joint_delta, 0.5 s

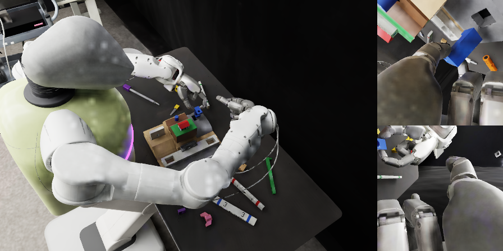R joints 76 -29 16 54 -29 43 -23, 545 -48 234, -42 86 -28, -71 -12 70, 67, tips -49 -54 204, -47 -131 202, -20 -74 103, 1 -77 96, 20 -84 87. L joints 53 -40 28 75 -95 20 10, 498 69 102, -18 -65 -74, 98 -18 -8, 21, tips -43 78 197, -42 108 198, -20 74 102, 0 76 96, 18 82 86. Camera 68 -598 1023, 30 52 -80, 86 -50 0

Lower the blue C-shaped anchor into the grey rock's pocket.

R500500500500500500500503t500500500i500500500 L475502515476521501516479
